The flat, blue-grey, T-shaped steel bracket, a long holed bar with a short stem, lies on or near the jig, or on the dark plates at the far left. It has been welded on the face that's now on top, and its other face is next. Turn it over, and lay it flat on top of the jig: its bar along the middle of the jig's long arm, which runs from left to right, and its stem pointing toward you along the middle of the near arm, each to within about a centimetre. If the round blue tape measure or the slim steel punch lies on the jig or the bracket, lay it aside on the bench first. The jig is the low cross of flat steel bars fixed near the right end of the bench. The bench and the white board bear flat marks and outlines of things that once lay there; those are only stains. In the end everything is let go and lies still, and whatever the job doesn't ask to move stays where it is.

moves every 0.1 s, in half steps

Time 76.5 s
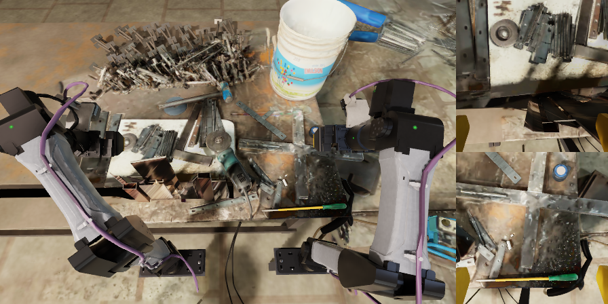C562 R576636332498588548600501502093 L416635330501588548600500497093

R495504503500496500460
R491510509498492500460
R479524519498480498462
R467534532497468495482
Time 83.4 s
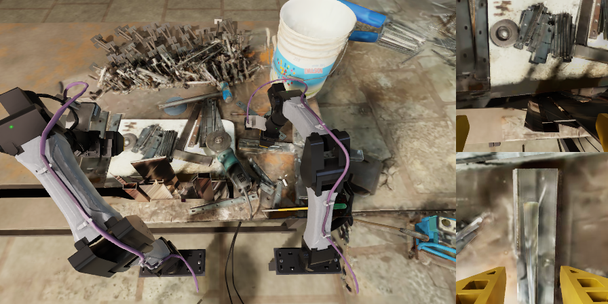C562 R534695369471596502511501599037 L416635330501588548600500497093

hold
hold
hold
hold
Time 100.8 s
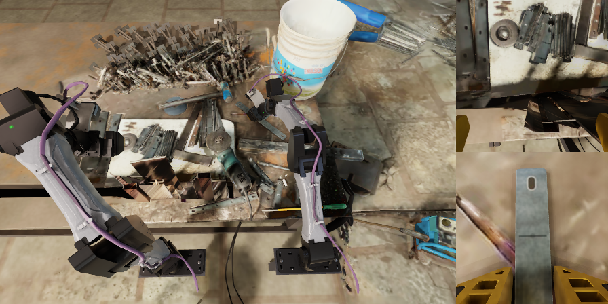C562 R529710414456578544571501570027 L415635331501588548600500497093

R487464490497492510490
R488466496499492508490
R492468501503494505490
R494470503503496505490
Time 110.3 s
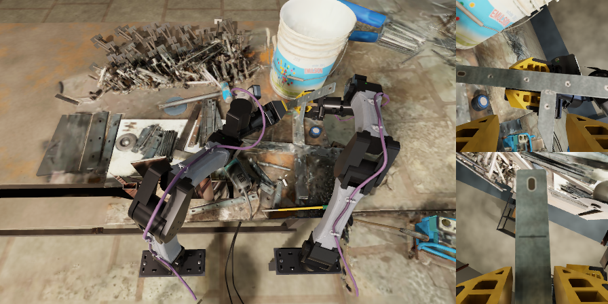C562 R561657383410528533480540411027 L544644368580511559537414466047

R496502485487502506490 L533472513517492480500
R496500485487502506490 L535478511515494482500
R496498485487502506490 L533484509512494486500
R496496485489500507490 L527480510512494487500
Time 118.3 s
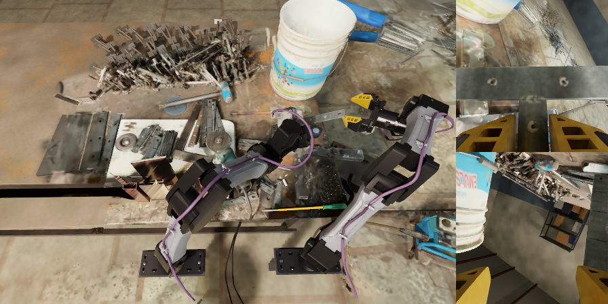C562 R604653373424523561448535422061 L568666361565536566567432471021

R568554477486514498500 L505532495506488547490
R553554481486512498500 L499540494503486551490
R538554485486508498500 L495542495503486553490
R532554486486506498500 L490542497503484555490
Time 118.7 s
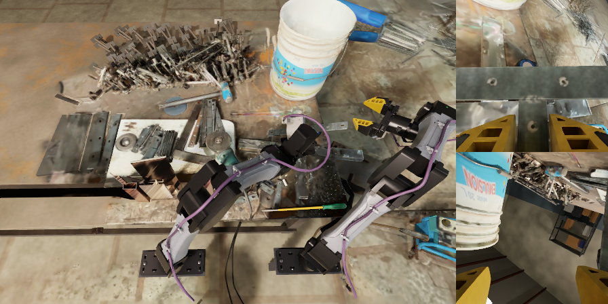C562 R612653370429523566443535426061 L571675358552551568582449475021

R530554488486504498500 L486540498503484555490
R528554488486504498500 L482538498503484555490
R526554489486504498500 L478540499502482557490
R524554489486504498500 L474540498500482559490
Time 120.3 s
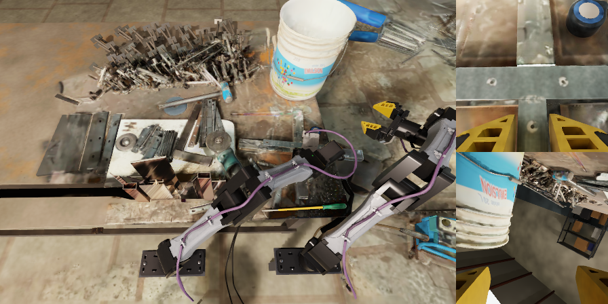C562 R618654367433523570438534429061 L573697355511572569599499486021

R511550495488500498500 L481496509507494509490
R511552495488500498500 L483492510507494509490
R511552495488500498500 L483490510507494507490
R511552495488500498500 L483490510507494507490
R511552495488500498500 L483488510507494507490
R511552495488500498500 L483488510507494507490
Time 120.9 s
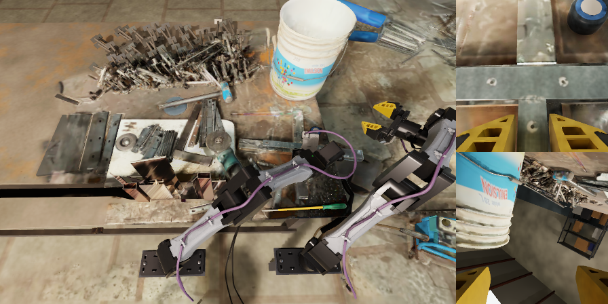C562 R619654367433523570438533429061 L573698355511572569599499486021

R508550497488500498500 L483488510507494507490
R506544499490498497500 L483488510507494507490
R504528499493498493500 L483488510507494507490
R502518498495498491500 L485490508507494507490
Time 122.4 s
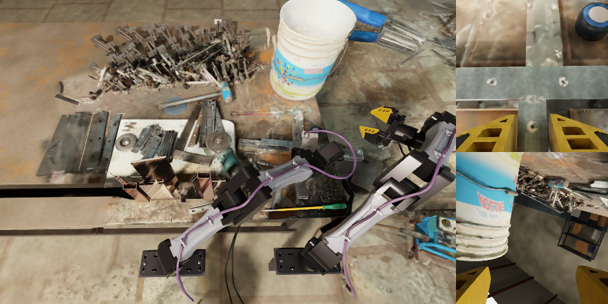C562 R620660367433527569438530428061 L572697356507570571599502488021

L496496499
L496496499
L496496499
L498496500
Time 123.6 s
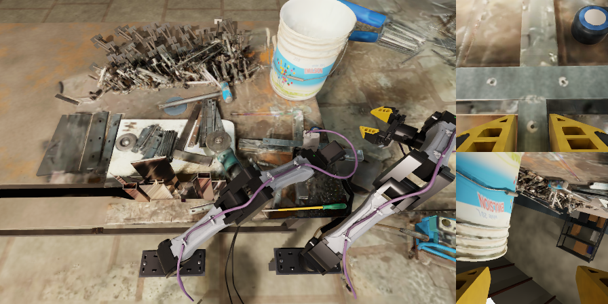C562 R620660367433527569438531427061 L574698358507569572599502488021

L511530495
L508524497
L510518499
L508514503
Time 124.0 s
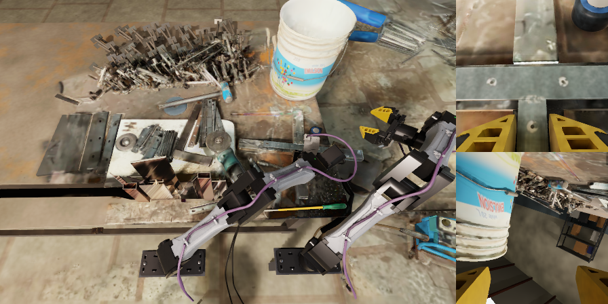C562 R620660367433527569438531427061 L574703357506570571599504488021

L506514503
L508512503
L508510503
L506510501
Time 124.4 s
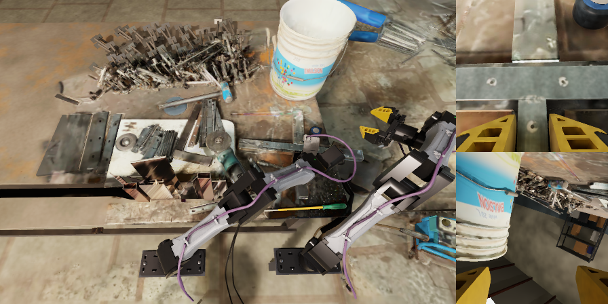C562 R620660367433527569438531427061 L575704357506570572599504488021

L506506501
L506506501
L506506501
L506506501
L504506501
L506506501
L504506501
L504506501
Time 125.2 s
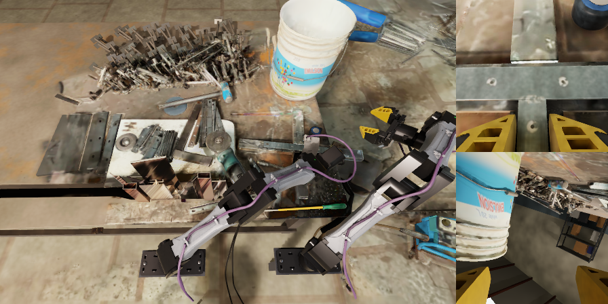C562 R620660367433527569438531427061 L575704357506569572599504488021

L504506501
L504506501
L504506501
L502502500500500500528
L500498502500500500528
L500500502500500500523
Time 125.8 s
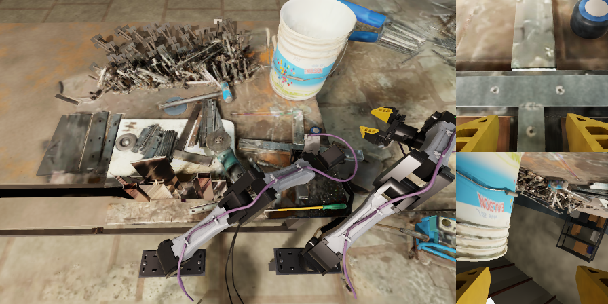C562 R620660367433527569438531427061 L575702358506567574599503489047

L499512496
L495512491494502503500
L497506492492502503500
L493490489492504503500
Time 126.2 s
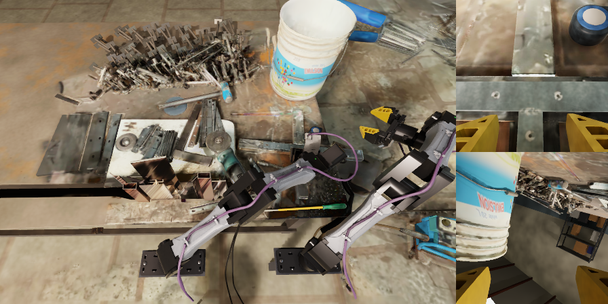C562 R620660367433527569438531427061 L576700359506566575599502490047

L492474485492504503500
L477458475489504507500
L468430469489504507500
L459396460491504505500
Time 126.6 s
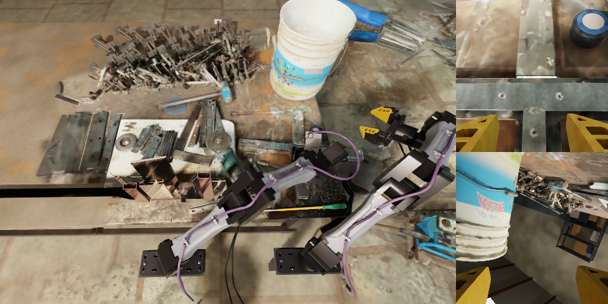C562 R620660367433527569438531427061 L575696358505566575599503490047

L452374453492504501500
L447384448492504503500
L445408448489502507500
L450450455486502510500
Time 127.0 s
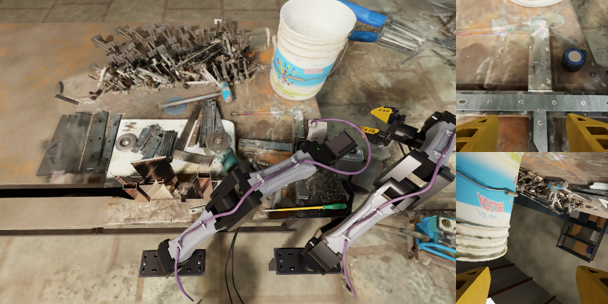C562 R620660367433527569438531427061 L571675355509564577599499489047

L455480459484502514500
L464502467484502514500
L470506472486502510500
L477502475489502507500
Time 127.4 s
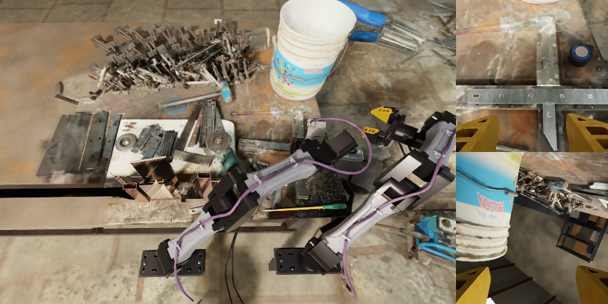C562 R620660367433527569438531427061 L568673353506566575599502490047

L481498477489502505500
L481498477489502505500
L481498477489502505500
L483498477489504505500
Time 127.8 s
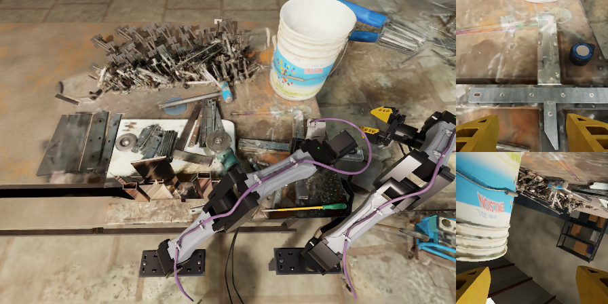C562 R620660367433527569438531427061 L568673352506566575599503490047

L483498479490504503500
L483496479490504503500
L483498477490504503500
L483496477490504503500
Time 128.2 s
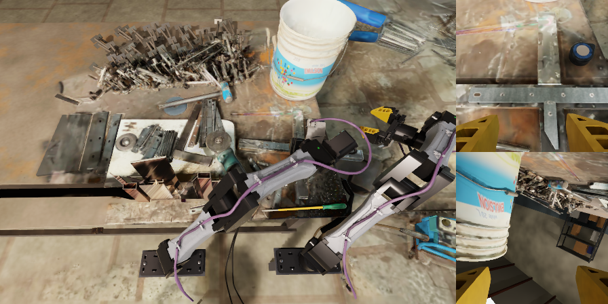C562 R620660367433527569438531427061 L568673352506566575599503490047

L483498479490504503500
L483498479490504503500
L483498477490504503500
L483500477489504505500
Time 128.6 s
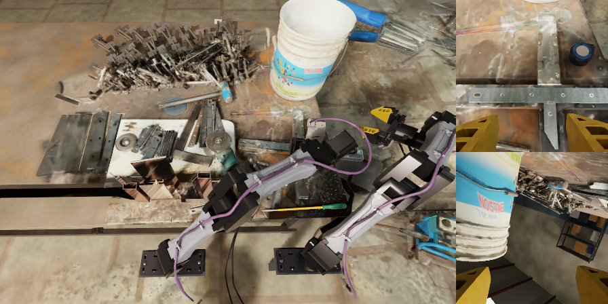C562 R620660367433527569438531427061 L568673352506566575599503490047

L483500479489504505500
L483500477489504505500
L483500479489504505500
L483500479490504503500
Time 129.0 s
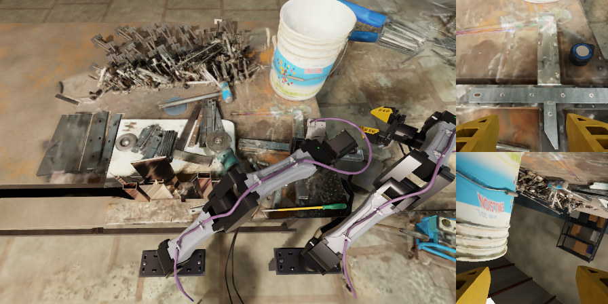C562 R620660367433527569438531427061 L568673352506566575599503490047

L483500479489504505500
L483500477489504505500
L483500479490504503500
L483500479490504503500
L483500479489504505500
L485498480490504503500
L485498480490504503500
done
